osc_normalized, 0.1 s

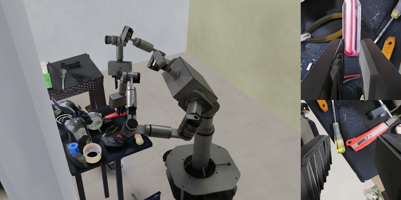R 605 -54 244, 6 18 -98, 96 -29 0, 40. L 630 89 153, 11 -23 -97, -92 -39 -1, 13. Base. Camera 737 1565 1246, -16 -81 -56, -98 20 0

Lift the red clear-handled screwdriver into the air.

[0.000, 0.000, 0.000, 0.000, 0.000, 0.000, -0.10, 0.001, 0.002, 0.007, 0.002, 0.001, -0.108, 1.00, 0.000, 0.000, 0.000]
